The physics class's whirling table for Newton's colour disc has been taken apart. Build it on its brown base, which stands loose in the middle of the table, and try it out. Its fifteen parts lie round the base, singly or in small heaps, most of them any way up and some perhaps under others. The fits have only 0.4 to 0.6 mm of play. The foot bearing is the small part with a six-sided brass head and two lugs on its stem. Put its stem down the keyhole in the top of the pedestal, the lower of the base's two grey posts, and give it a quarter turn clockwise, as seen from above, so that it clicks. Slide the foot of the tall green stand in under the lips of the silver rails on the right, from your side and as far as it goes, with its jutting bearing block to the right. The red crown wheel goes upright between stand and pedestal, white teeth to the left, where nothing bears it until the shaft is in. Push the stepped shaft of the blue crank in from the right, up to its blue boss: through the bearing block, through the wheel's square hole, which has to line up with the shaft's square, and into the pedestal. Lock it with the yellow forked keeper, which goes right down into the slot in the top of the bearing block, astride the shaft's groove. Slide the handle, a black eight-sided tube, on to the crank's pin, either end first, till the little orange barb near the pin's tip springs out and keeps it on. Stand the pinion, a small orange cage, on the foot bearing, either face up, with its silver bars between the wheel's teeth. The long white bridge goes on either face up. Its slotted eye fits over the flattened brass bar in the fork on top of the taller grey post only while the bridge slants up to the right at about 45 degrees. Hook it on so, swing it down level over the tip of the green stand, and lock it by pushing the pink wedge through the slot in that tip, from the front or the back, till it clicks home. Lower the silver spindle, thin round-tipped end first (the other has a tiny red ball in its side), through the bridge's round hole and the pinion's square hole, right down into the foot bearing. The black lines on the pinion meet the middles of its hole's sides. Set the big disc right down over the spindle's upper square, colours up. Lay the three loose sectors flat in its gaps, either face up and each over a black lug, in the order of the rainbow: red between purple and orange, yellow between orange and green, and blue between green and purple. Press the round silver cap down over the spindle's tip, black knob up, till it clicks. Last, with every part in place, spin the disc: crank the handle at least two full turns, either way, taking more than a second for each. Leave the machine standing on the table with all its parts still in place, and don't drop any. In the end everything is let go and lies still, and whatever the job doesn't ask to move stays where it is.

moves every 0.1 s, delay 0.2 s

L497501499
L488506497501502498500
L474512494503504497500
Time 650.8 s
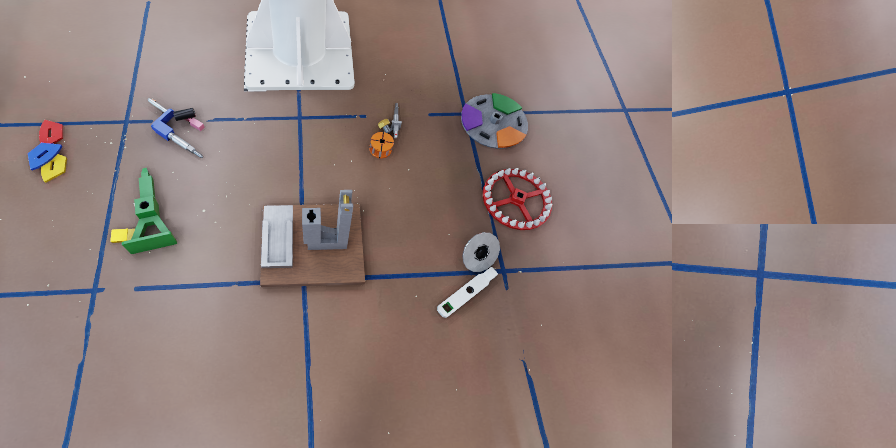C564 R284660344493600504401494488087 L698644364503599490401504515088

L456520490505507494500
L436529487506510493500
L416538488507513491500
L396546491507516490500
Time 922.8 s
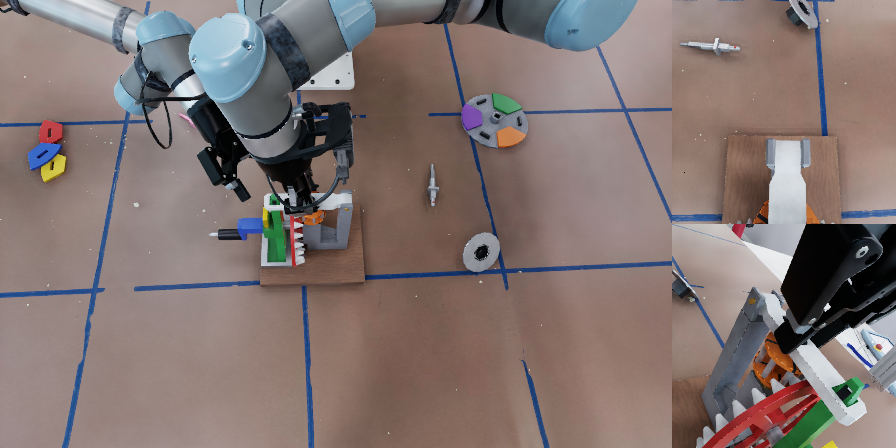C564 R477666342554550432450455426086 L495653334525597501503500400037

L498446499500500500540
L499461499500500500540
L500477499500500500537
L500488499499500501523
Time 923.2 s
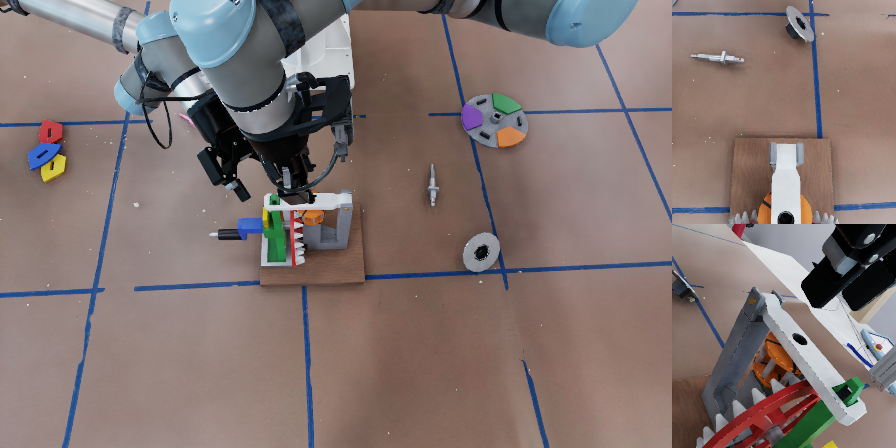C564 R477666342554550432450455426086 L495641334525597501503500400064

L500494499499500501511
L499497499499500501511
hold
hold
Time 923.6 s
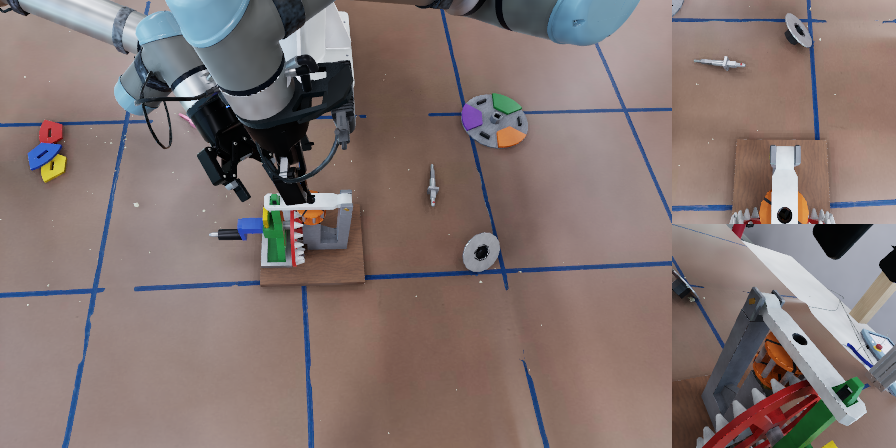C564 R477666342554550432450455426086 L495637334524597500503500400087

L500502499
L501502500
L501502500
L501502500
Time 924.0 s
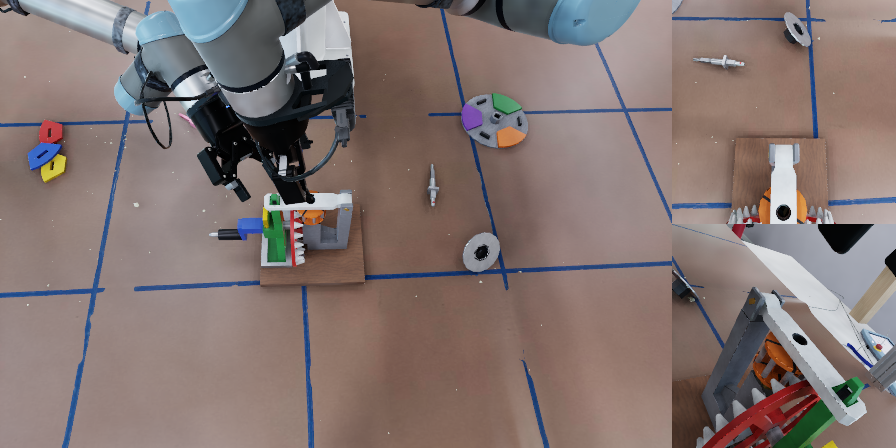C564 R477666342554550432450455426086 L494637334524597500503499400088

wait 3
R500501502501500501500
R500504505503500502500
R499510511506499505500
R498516518510499508500
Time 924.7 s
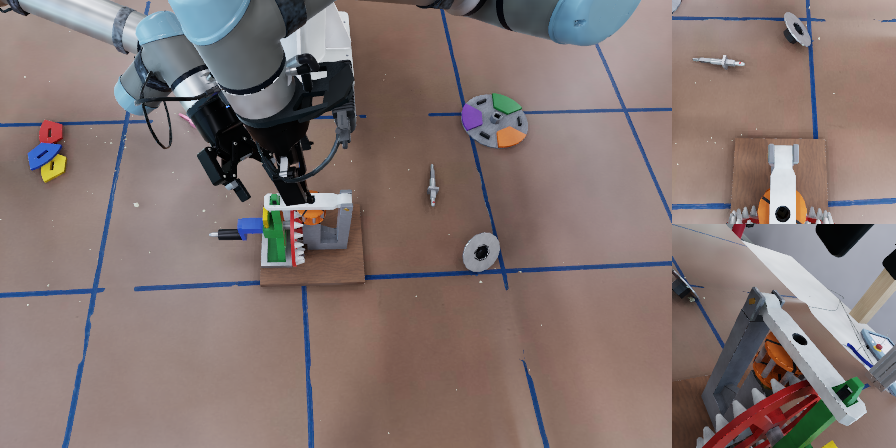C564 R477666343554550433450455426086 L495638334524597500503499400088

R496523526514499511500
R492529534518499513500
R486533542522500516500
R479536550525501518500
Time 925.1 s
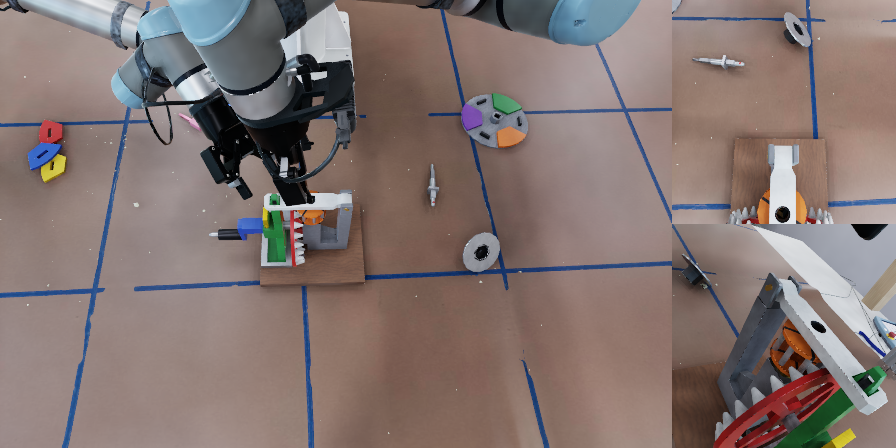C564 R477670347551560438453458422086 L495638334524597500503499400088

R470536557528502520500
R462534563530504522500
R453530569532505523500
R445525573533508524500
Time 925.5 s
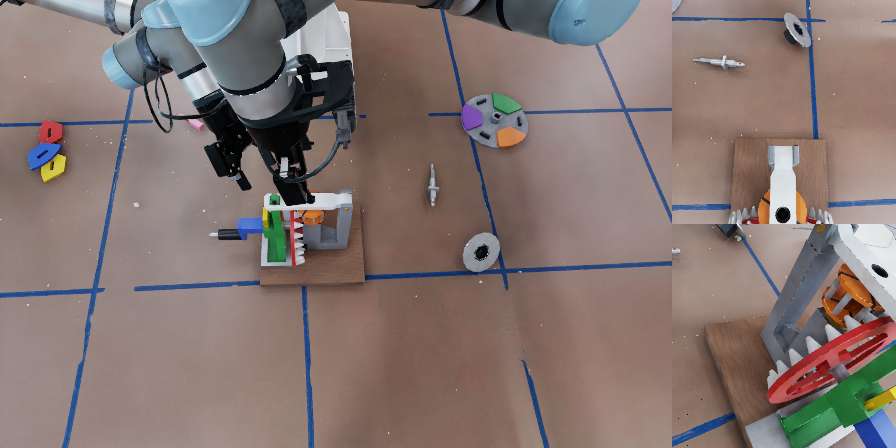C564 R472679359540579452459469414086 L495638334524597500503500400088

R439518577533509524500
R434511578532511525500
R432503577530512524500
R433496574528513523500
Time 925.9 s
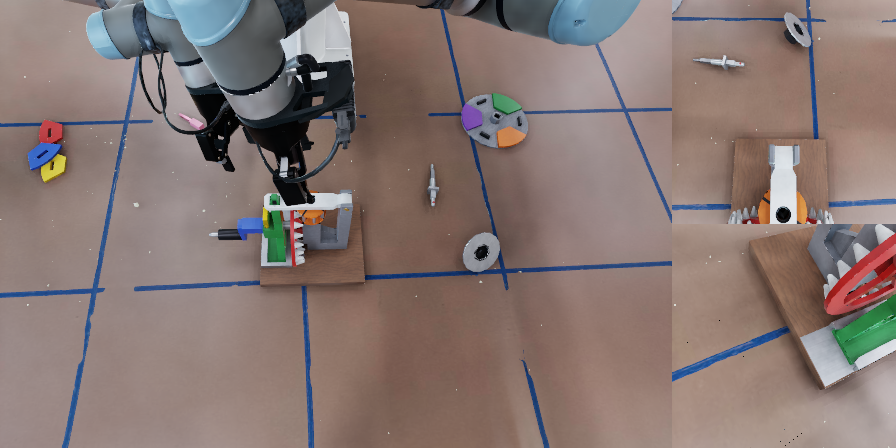C564 R459685377520595475458485411086 L495638334524597500503500400088

R435491570525514522500
R441487563522513520500
R448486555519512518500
R458486545515510514500
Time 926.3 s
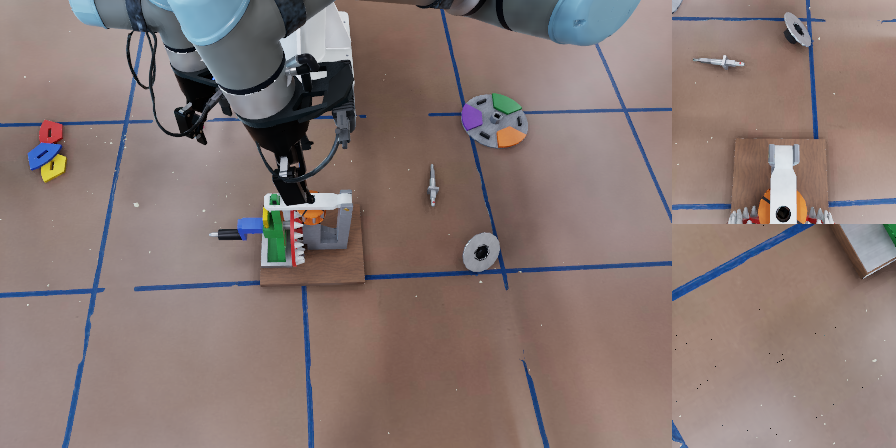C564 R443684394499600496450496413086 L495638334524597500503500400088

R469489533511508511500
R480492521507505507500
R488495512504503504500
R493497506502501502500
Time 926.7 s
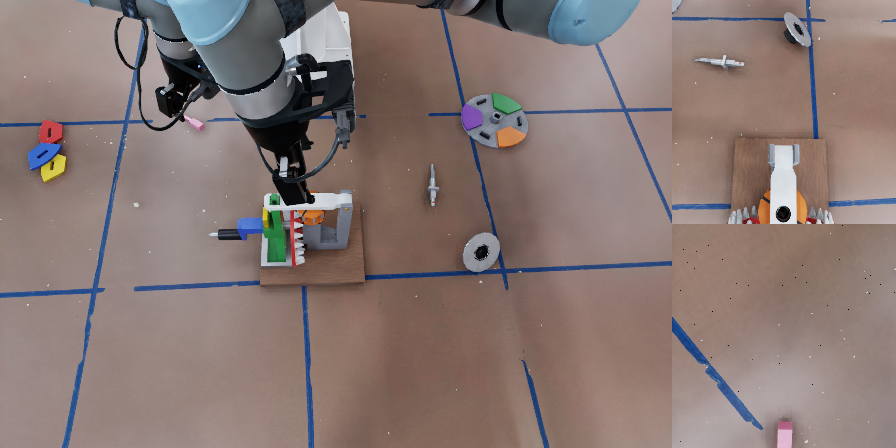C564 R433681404488599508444500417086 L495638334524597500503500400088

R496498503
R498499502
hold
hold
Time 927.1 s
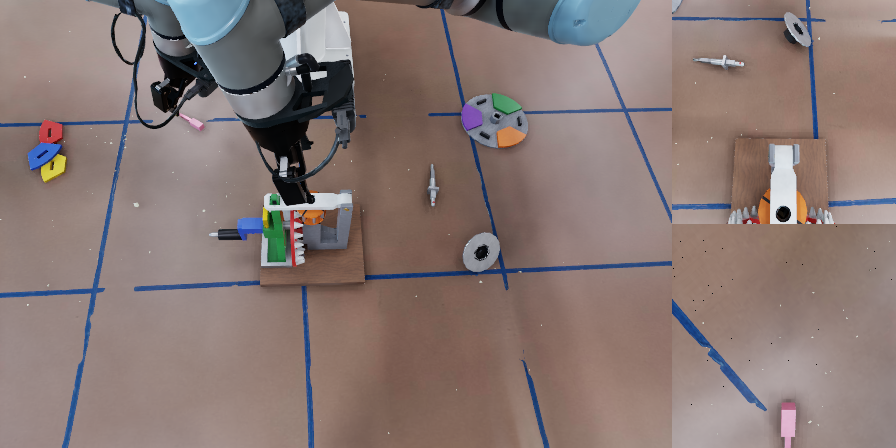C564 R432680405486599510443500418086 L495638334524597500503499400088

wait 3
R500513500
R497540502
R493567505
R490573506
R490559506
R492540504
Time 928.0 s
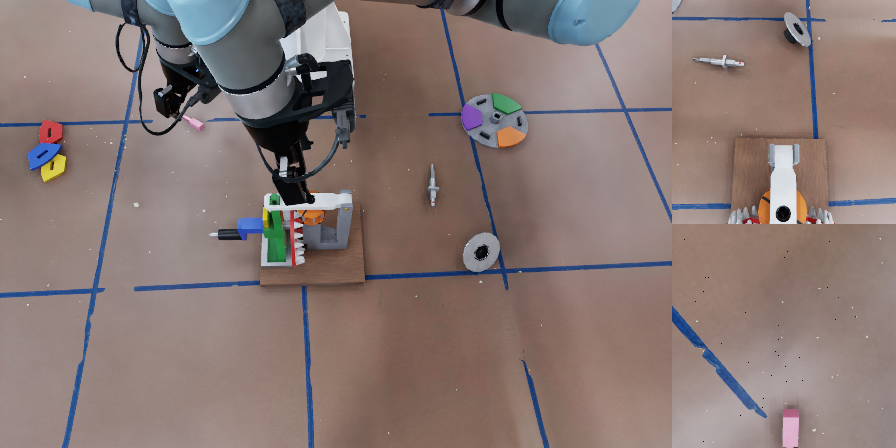C564 R431690406486598510443501418086 L495638334524597500503499400088

R495522502
R497511501
R499506500
R499503500
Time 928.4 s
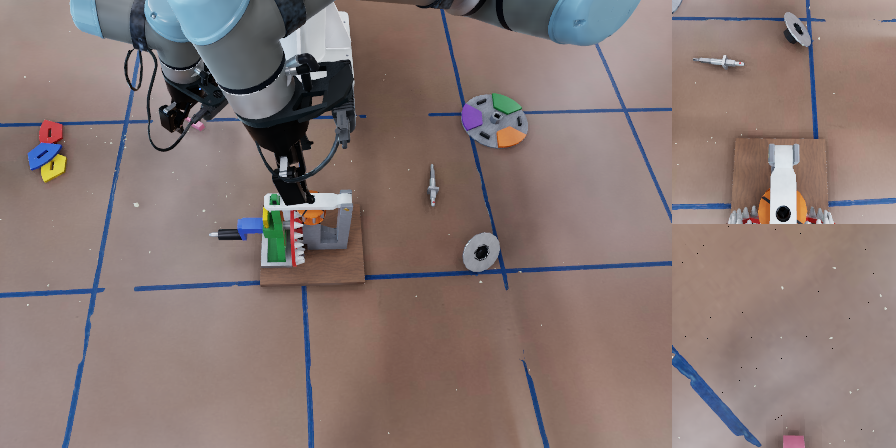C564 R429699407486598510443501418086 L495638334524597500503499400088

R500502500
hold
hold
hold
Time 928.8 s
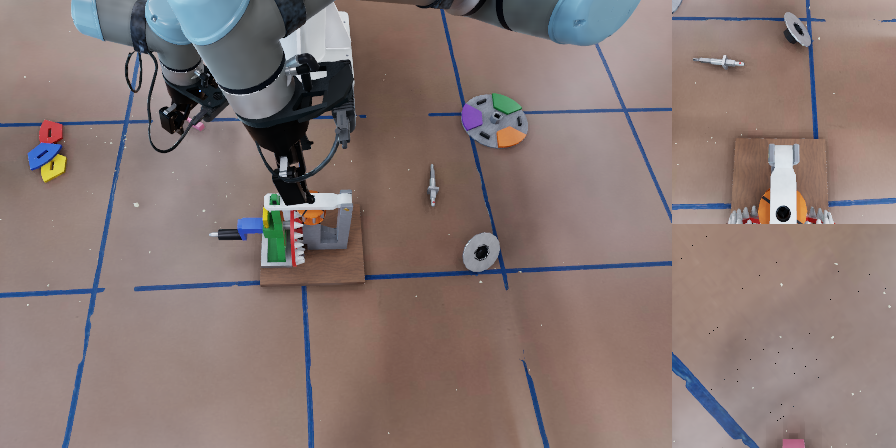C564 R429700408486599510443500418086 L495638334524597500503499400088

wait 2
R500499500500500499460
R500499500500500499460
R500499500500500499460
hold
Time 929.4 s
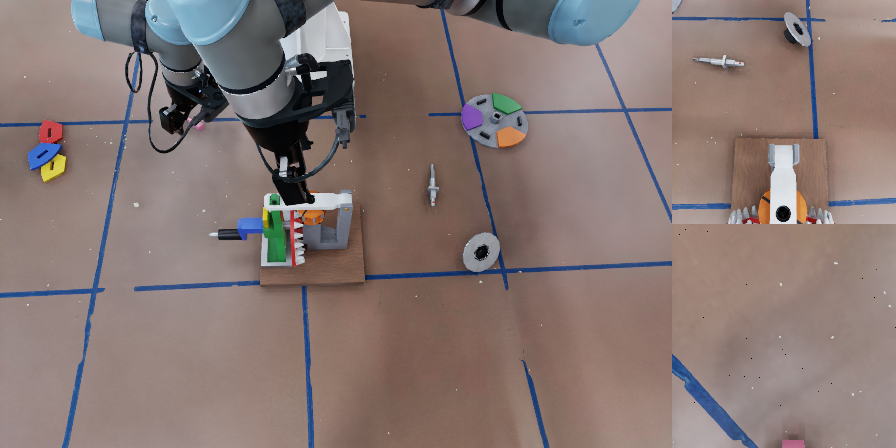C564 R429700408486599510443500418086 L495638334524597500503499400088

R500499499500500500460
R500500499500500500460
R500500499500500500460
R500500499500500500460
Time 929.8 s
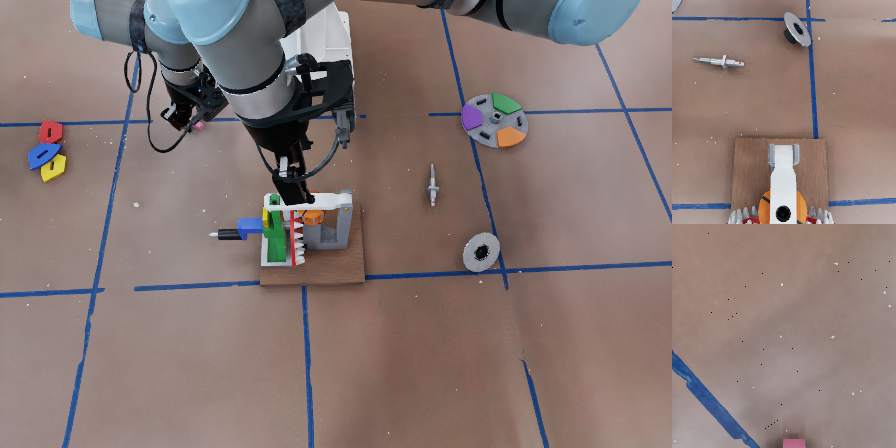C564 R429700408487599510443501418043 L495638334524597500503499400088

R500500500500500500460
R500500500500500500472
R500500500500500500486
R500500500500500500486
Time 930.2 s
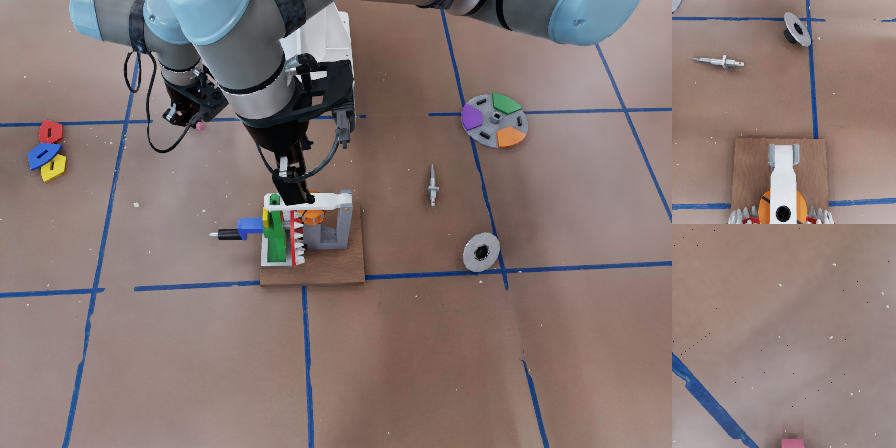C564 R429700407487599510443501418013 L495638334524597500503499400088

R500500500500500500486
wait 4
R500497500
R500494500
R500487500
R500481500
R500471500
R499463500
R503451496
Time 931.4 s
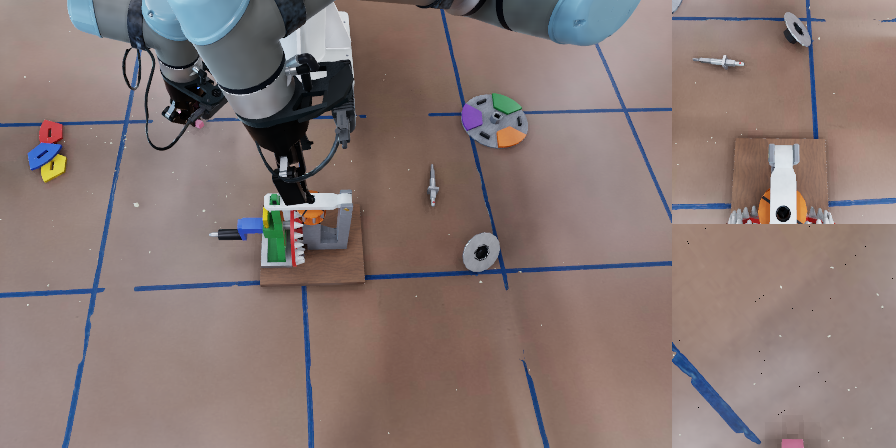C564 R429697407487599510443501418013 L495638334524597500503499400088

R506441492
R510434489
R512429486
R513427485
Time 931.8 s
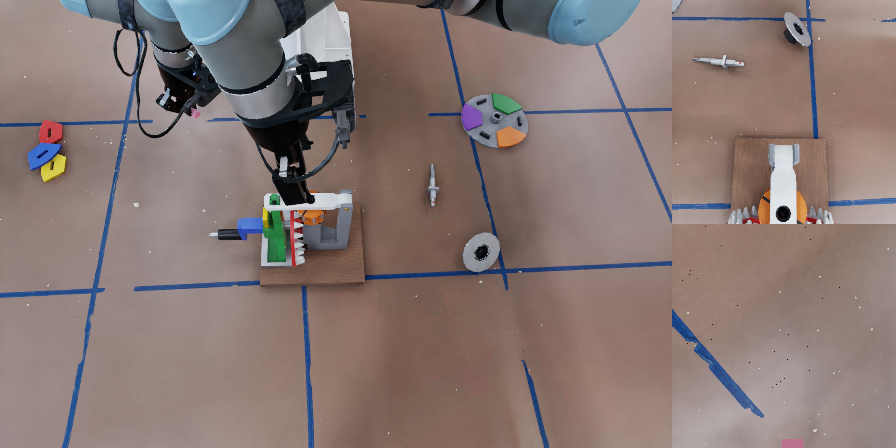C564 R430685406487599510443501418013 L495638334524597500503499400088

R514426485
R514426484
R514425484
R514425484
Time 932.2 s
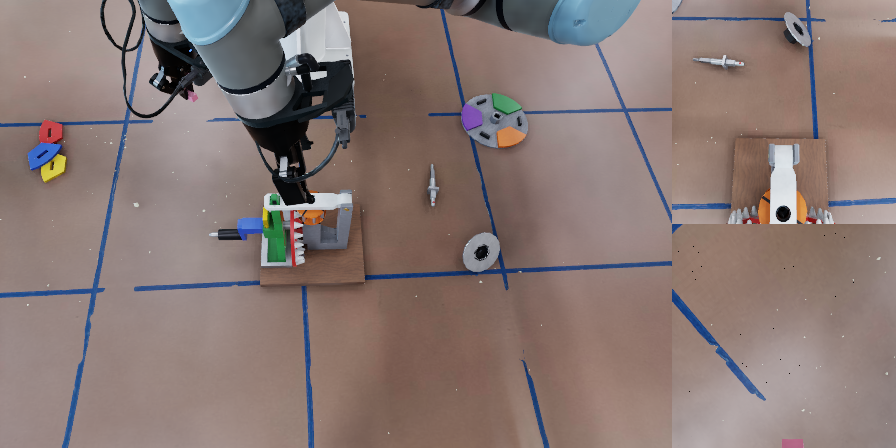C564 R434665402487599510443501418013 L495638334524597500503499400088

R514425484
R510443488
R507461492
R503478496
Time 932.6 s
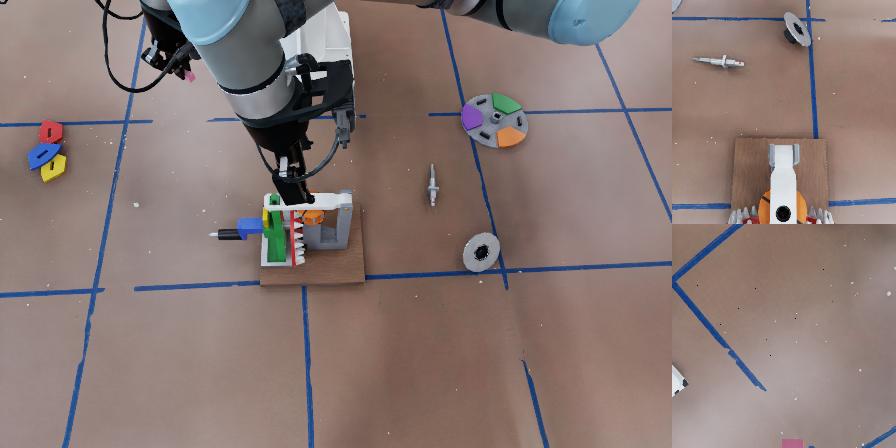C564 R437650399487599510443501418013 L495638334524597500503499400088

R502489498
R501495500
R500497500
hold
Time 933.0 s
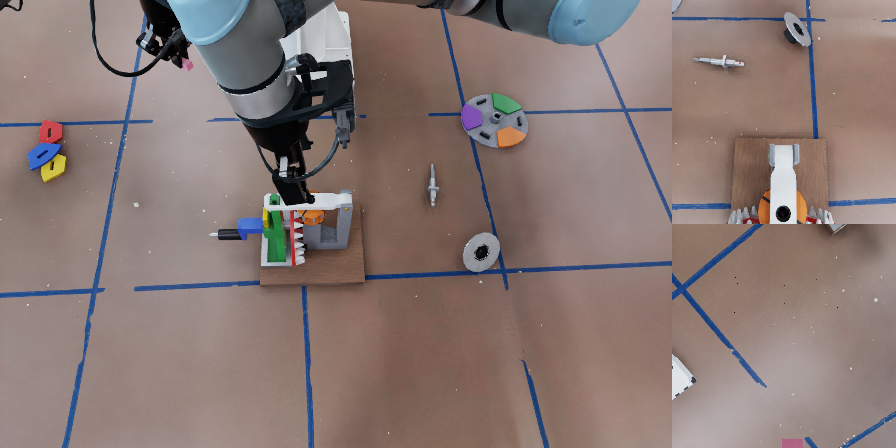C564 R438644398487599510443501418013 L495638334524597500503499400088

hold
hold
hold
hold
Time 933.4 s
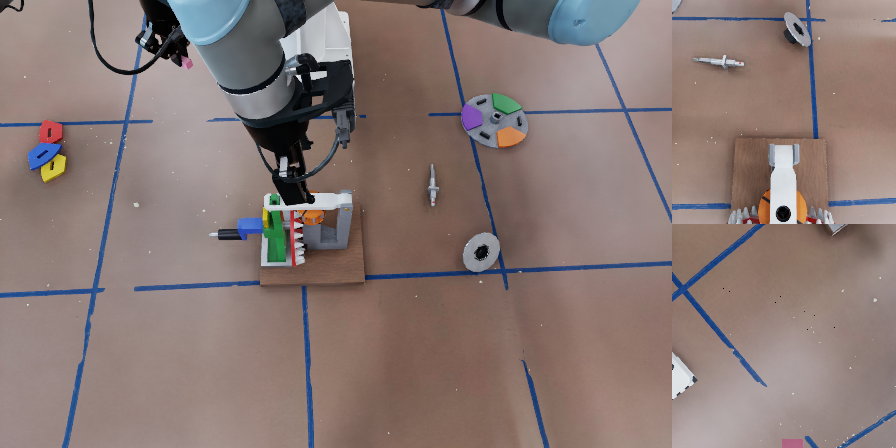C564 R438644398487599510443501418013 L495638334524597500503500400088

L500501500501501500500
L499503499502504501500
L497505497503508503500
L494508495505514506500
L492511492506520509500
L491513490507525512500
L490515488507531514500
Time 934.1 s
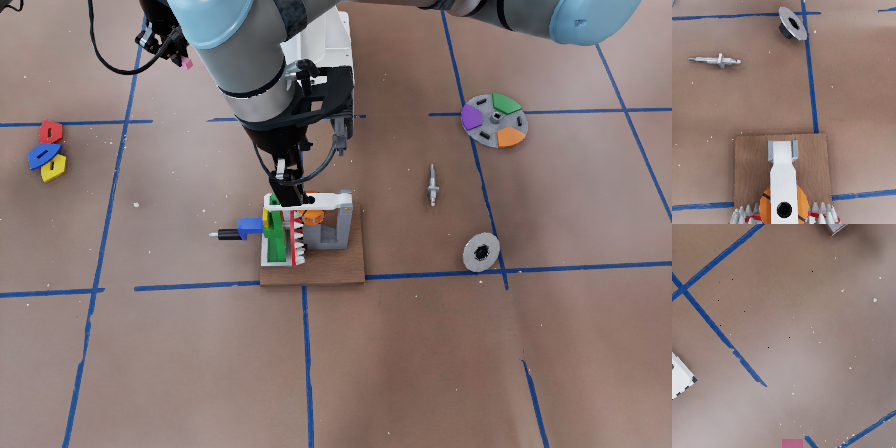C564 R438644398487599510443501418013 L493639333521598502495503400088

L489515487507536516500
L489516487507540518500
L489515487506543519500
L490514487505546520500
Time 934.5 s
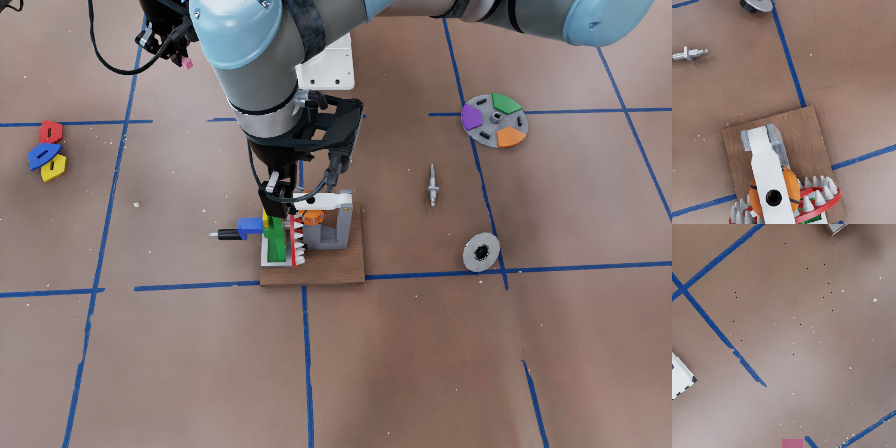C564 R438644398487599510443501418013 L491643331510599504468507405088

L491512488503548521500
L492510489501548522500
L494507490499548522500
L496505491498547521500
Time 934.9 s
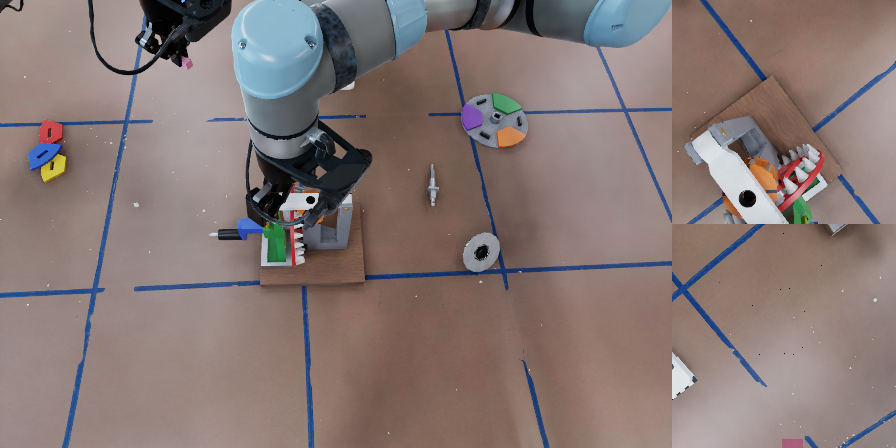C564 R438644398487599510443501418013 L488646328495600507434502425088

L498503493497544520500
L500502494496541519500
L501501495496537517500
L502500496495532515500
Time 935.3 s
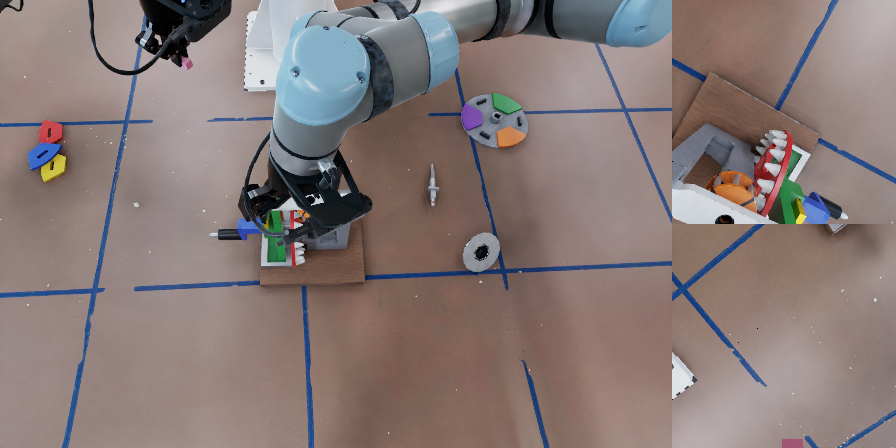C564 R438644398487599510443501418013 L486647326480597510411487455088

L502500497496526512500
L502500498497519509500
L502500499498512505500
L502500499499506503500
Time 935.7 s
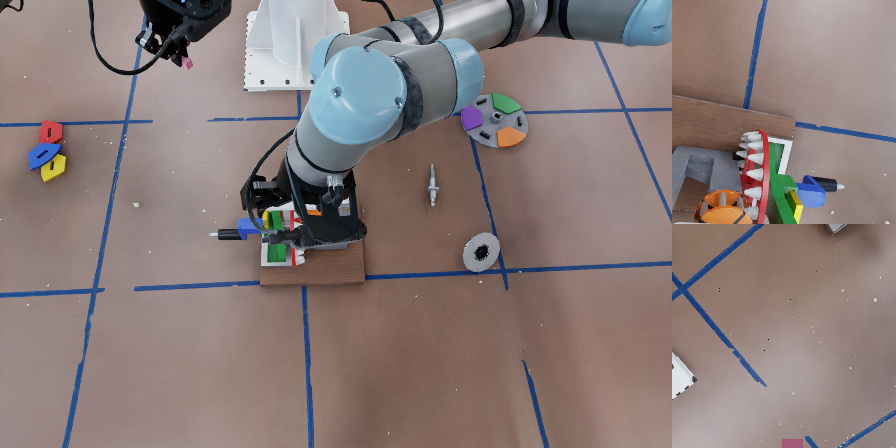C564 R438644398487599510443501418013 L487647325471595514405474481088

L502500499499503502500
hold
hold
hold
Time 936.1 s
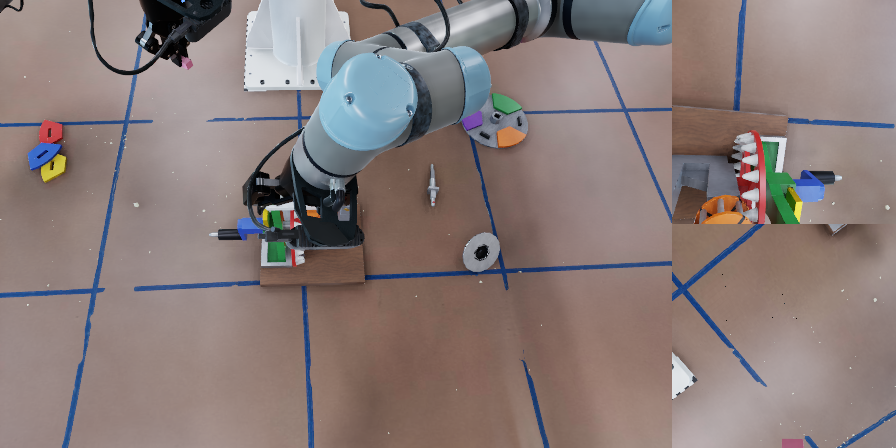C564 R438644398487599510443501418013 L487647325470594514405472485088

hold
hold
hold
hold
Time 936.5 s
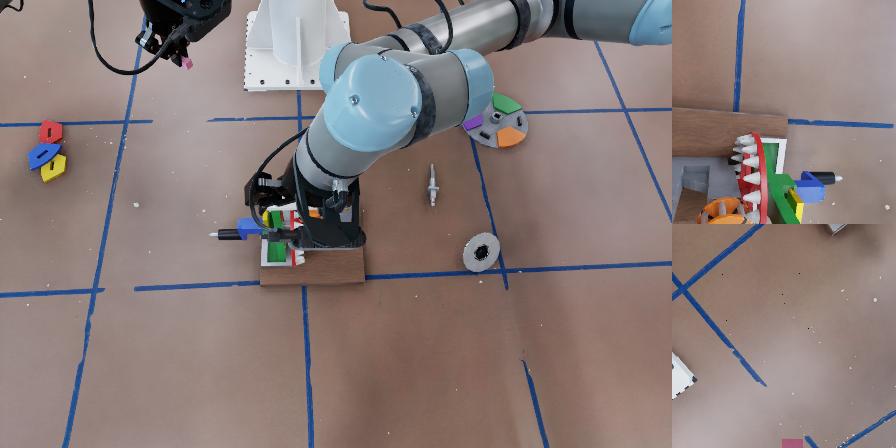C564 R438644398487599510443501418013 L487647325469594514405471486088

L499500500500501500500
L500502500499504501500
L500505500498509504500
L501508500497516507500
L504512500495522510500
L506515501494528513500
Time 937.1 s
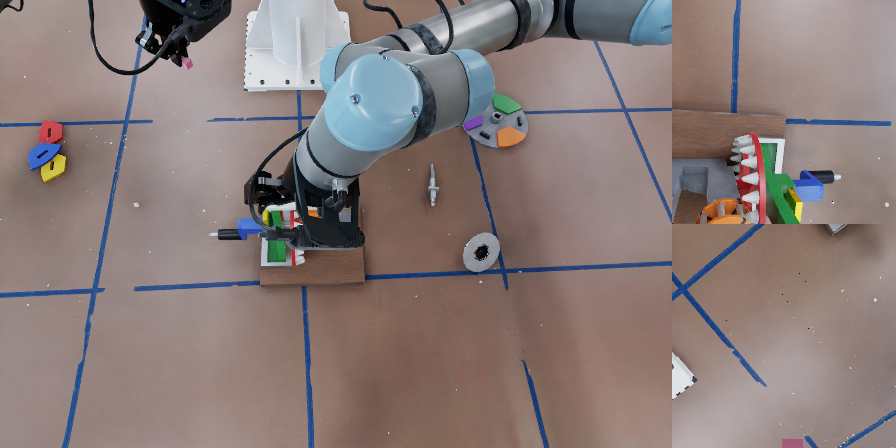C564 R438644398487599510443501418013 L487648325468594514405469491088

L509517502492534516500
L512519504490539519500
L515520506488542521500
L519520509486545523500
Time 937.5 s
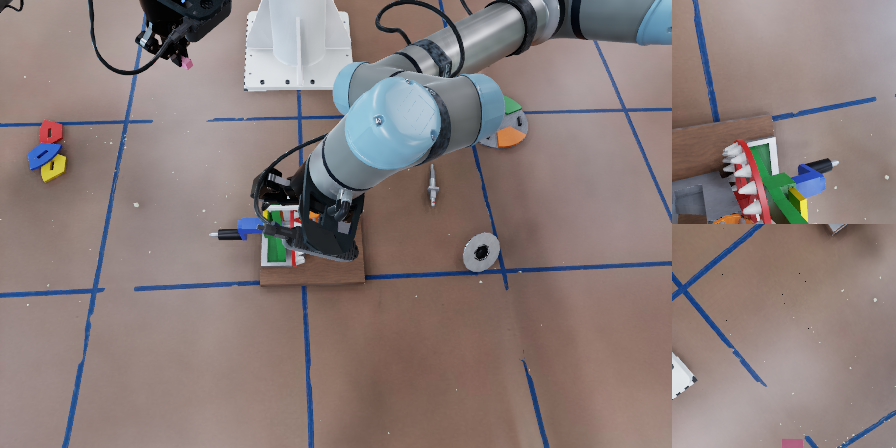C564 R438644398487599510443501418013 L488651326462591518410459515088

L524520512484547524500
L528519514483548525500
L531518517482548526500
L534517519482547526500
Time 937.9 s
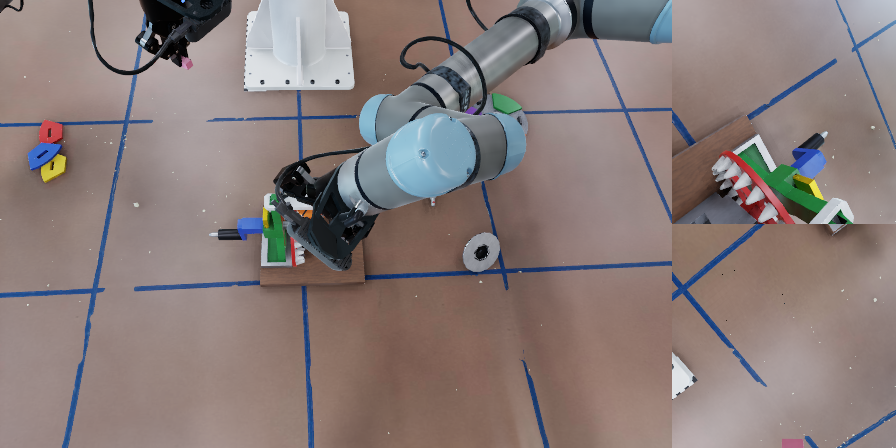C564 R438644398487599510443501418013 L494656328451584524437447556088

L536516520481545526500
L538515521482542525500
L537513521483538523500
L536512520484534521500
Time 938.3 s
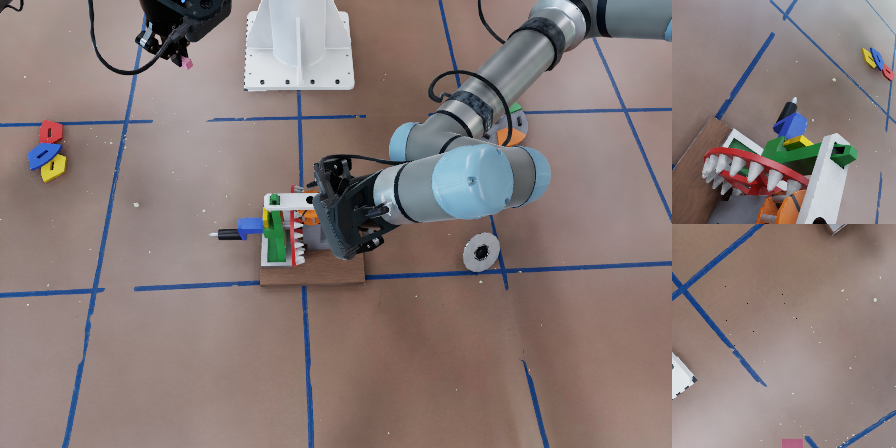C564 R438644398487599510443501418013 L500659332445578531470447580088

L532510519486529518500
L527508516488524515500
L520506512492517511500
L514504507495511507500
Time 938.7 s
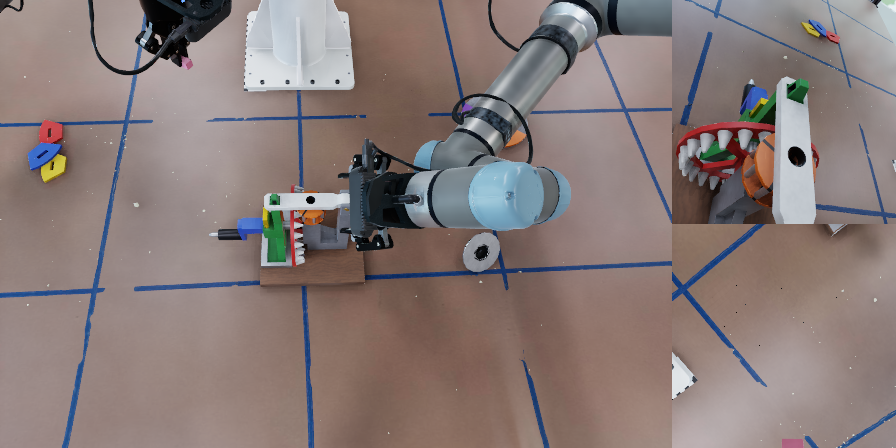C564 R438644398487599510443501418013 L508662337442572537502456590088

L508503504497506504500
L505502502499503502500
L503501501
hold
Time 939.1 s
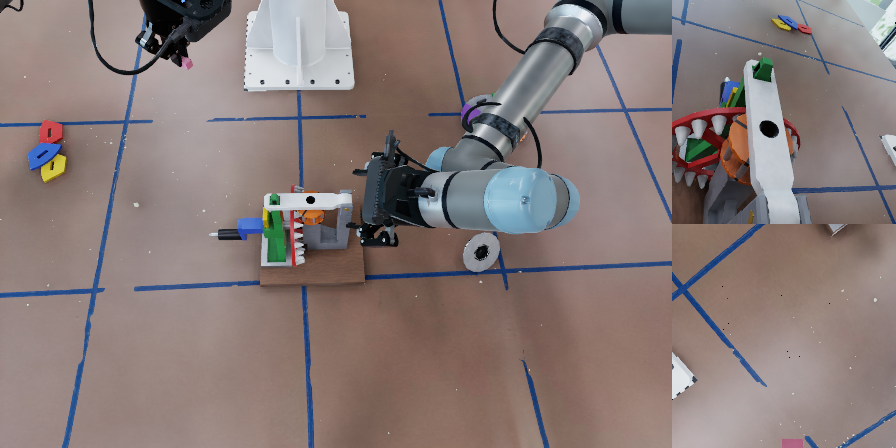C564 R438644398487599510443501418013 L512663339441571539513461591088

hold
hold
hold
hold
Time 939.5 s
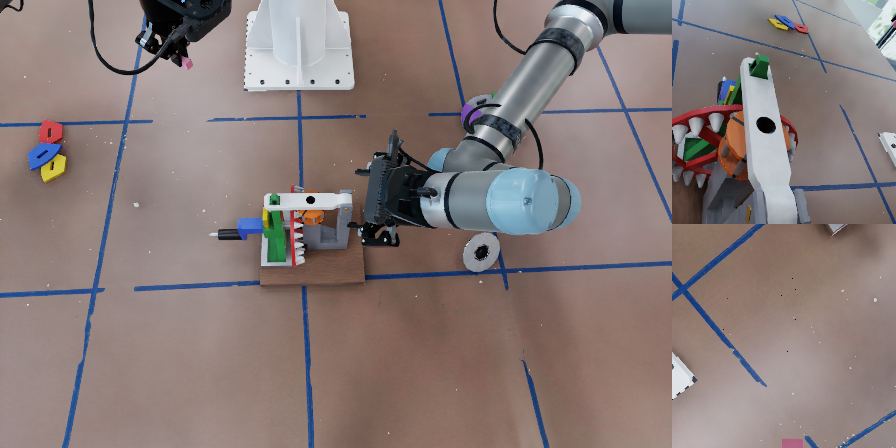C564 R438644398487599510443501418013 L512663339441570539514461591088

hold
R501500499
R502501498500498500490
R504502496500495500490
R507503493499490499490
R510504490499486498490
R513505487499482498490
R516506484499478497490
R519507481499474497490
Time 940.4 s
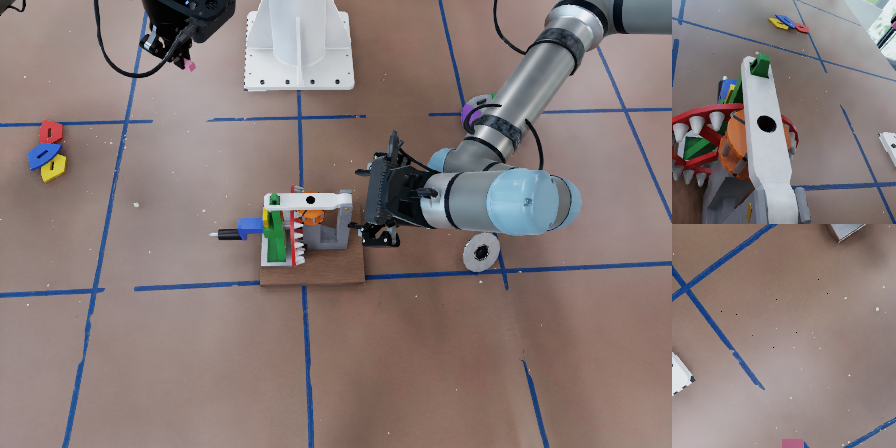C564 R440645396487599509450501413013 L512663339441570539513460591088

R521507478499471497490
R523508476498468497490
R525508473498465497490
R527508472498463497490
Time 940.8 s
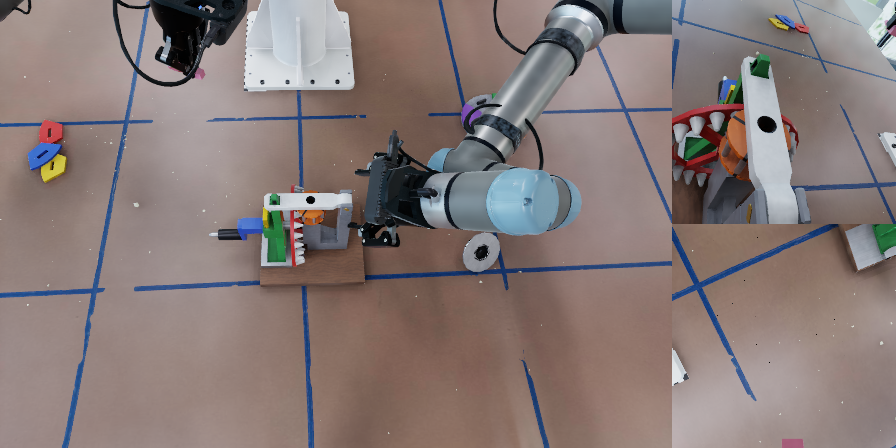C564 R444646392488599505471501404013 L512663339441571539513460591088

R528508470498460497490
R529508468497458497490
R530508467497457498490
R531508466496456498490
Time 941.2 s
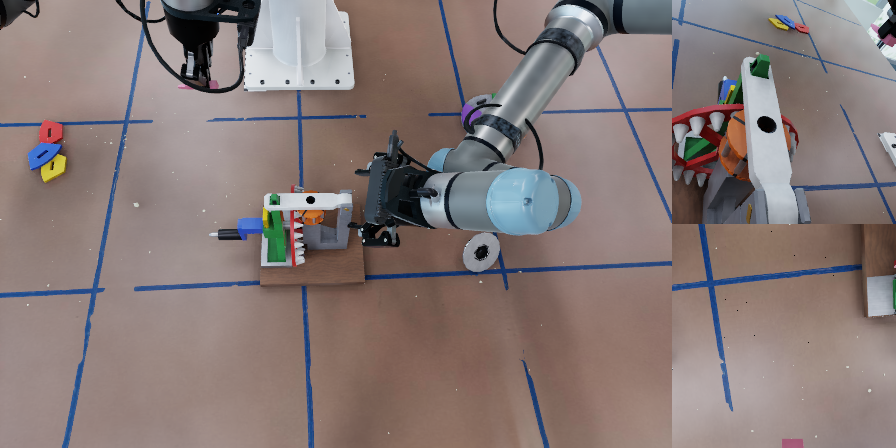C564 R451648385490599500502500400013 L512663339441571539513460591088

R532508466496455499490
R532507465496454500490
R532507465495454501490
R532506465495454502490
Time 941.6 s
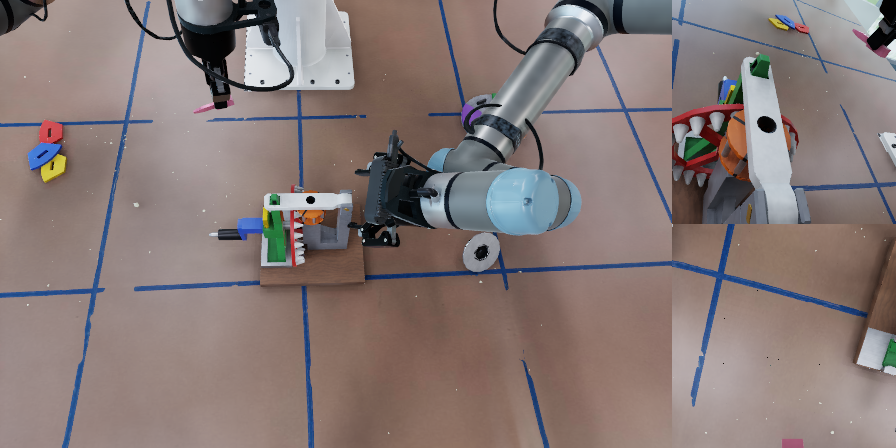C564 R459651376493600493543497410013 L512663339441571539513460591088

R531506465495455502490
R531505466494456503490
R530504466494457503490
R529503467494458504490
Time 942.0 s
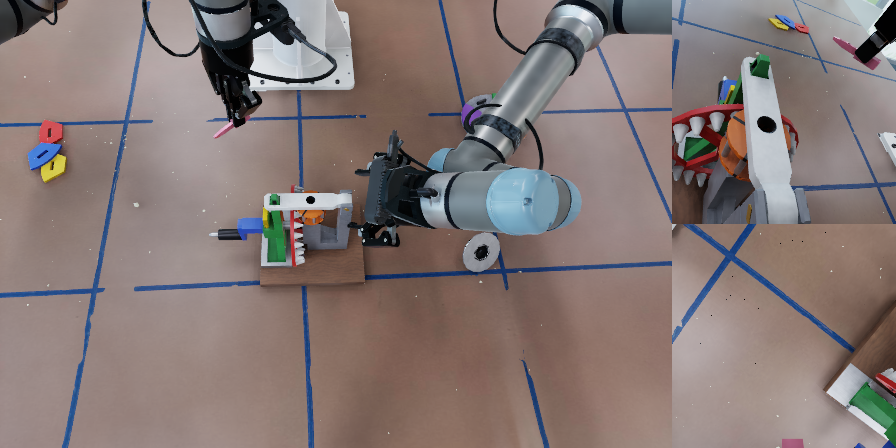C564 R467652368495599486574494432013 L512663339441570539513461591088

R528503469494460504490
R526502470494462504490
R524502472495464504490
R522501474495467505490
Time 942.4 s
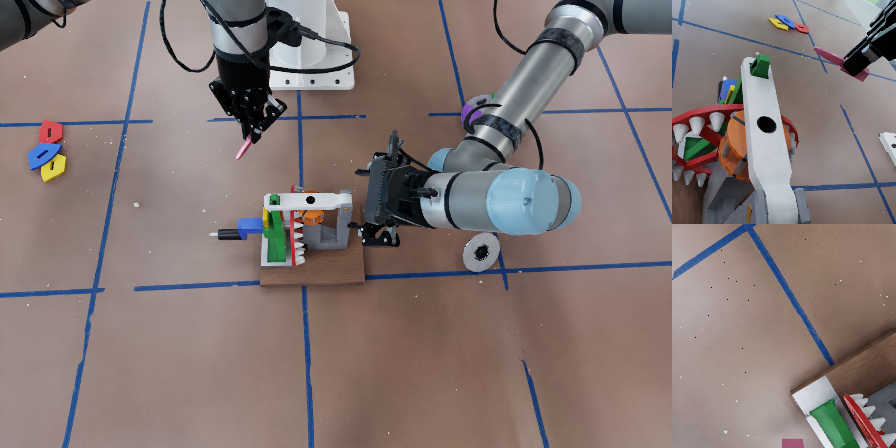C564 R473653361498598481590494458013 L512663339441570539513461591088

R520501476495470505490
R518500479495473504490
R516500482496476504490
R513500484496480503490
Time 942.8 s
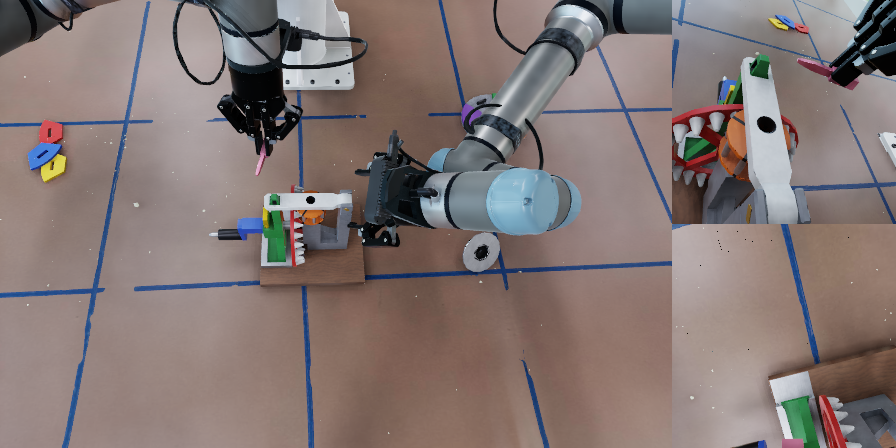C564 R478653355500597477599496484013 L512663339441570539514461591088

R511500487497484503490
R508500491498489502490
R505500494499493501490
R503500496499496501490
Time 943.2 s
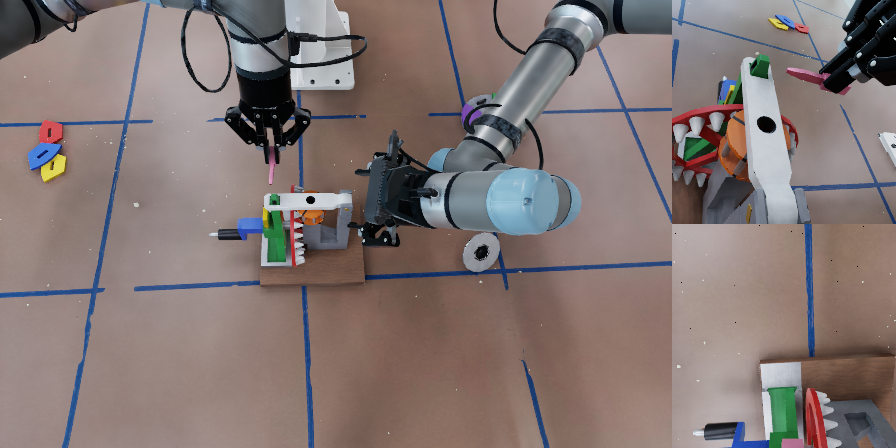C564 R481653352501597474600499501013 L512663339441570539514461591088

R501500498
R501500498
hold
hold
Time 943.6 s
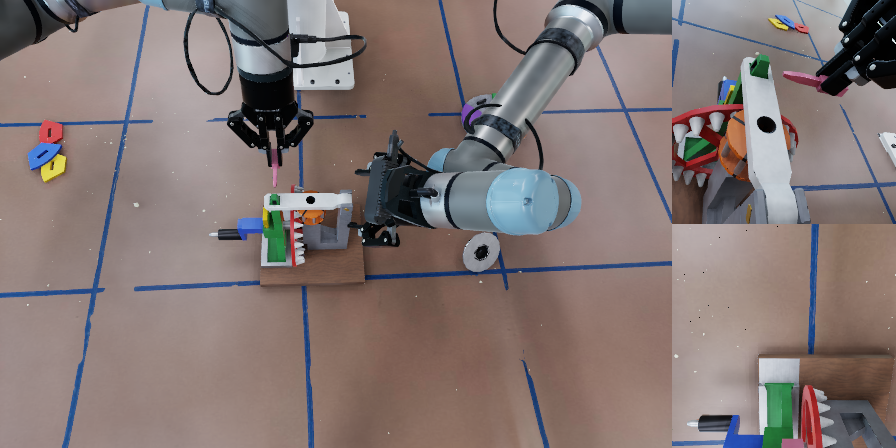C564 R482653351502596473600499504013 L512663339441570539514461591088

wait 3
R499499500
R499498500501501500490
R499498499
R499498498
R499499497
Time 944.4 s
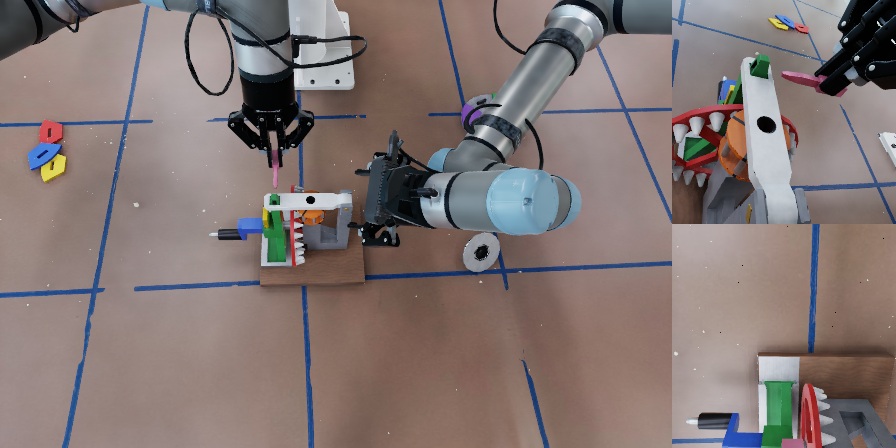C564 R482653351501596473600500504013 L512663339441570539514461591088

R499500497
R499500496
R500500496
R500500497
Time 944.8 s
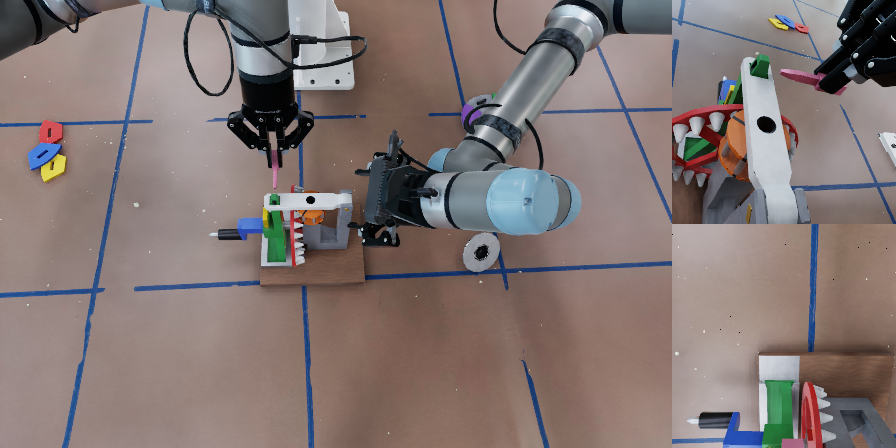C564 R482653350501597474600500503013 L512663339441570539514461591088

R500500497
R500500497
R500500496
R500500496
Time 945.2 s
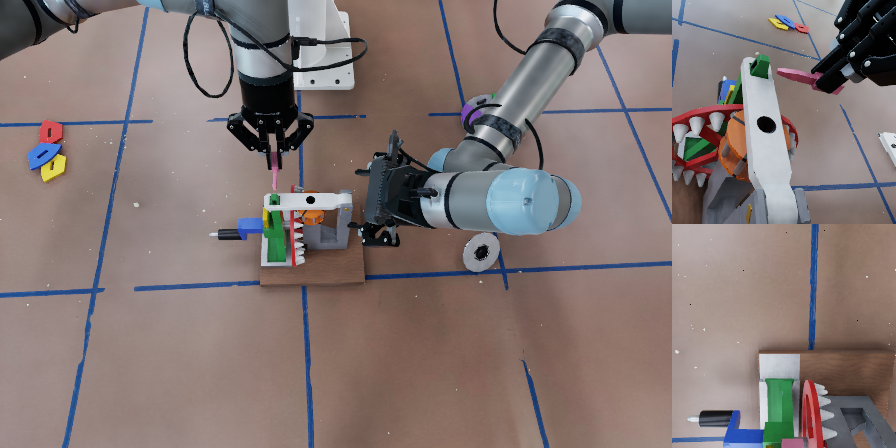C564 R482653349501597474600500503013 L512663339441570539514461591088

R500500496
R500500496
R500500497
R500500497
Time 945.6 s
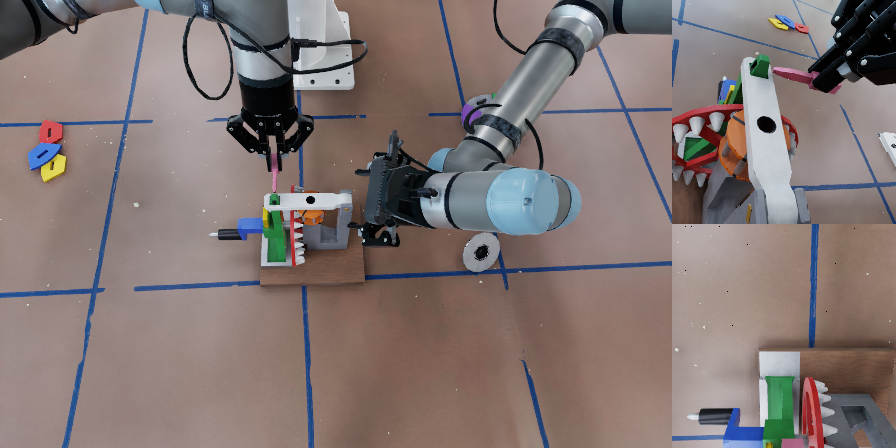C564 R482653348501597474600500503013 L512663339441570539514460591088

R500500497
R500500497
R500500496
R500500496
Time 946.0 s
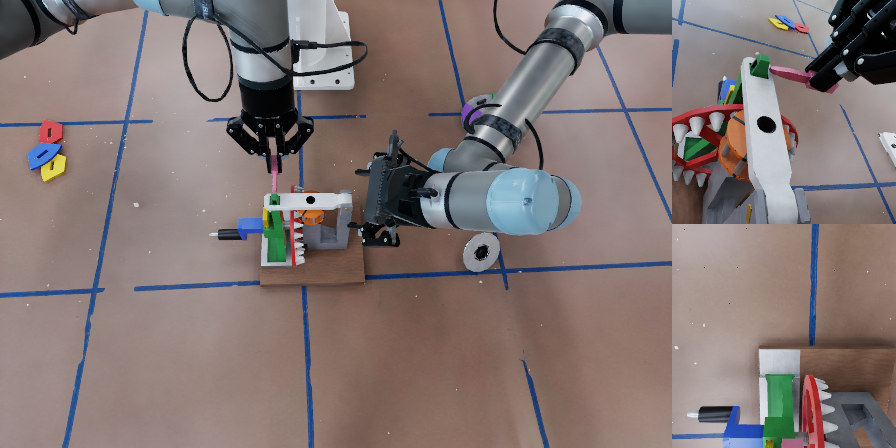C564 R482653348501597474600500503013 L512663339441570539514460591088

R500500496
R500500496
R500500496
R500500496
